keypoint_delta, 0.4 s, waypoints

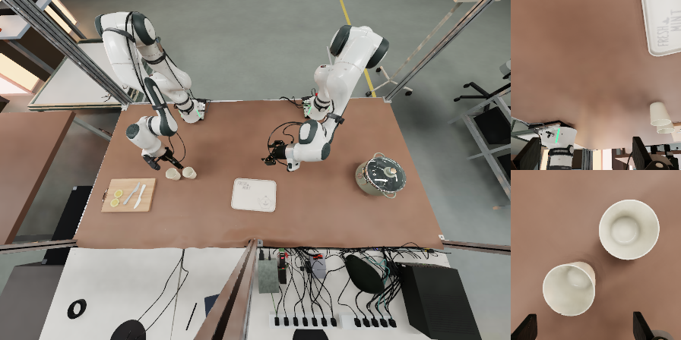R -533 906 374, 9 99 -7, -75 12 65, 89. L 33 786 390, -67 68 31, -42 0 -91, 89. Camera 1068, -3 94 34, 100 3 0

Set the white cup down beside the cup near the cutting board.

done
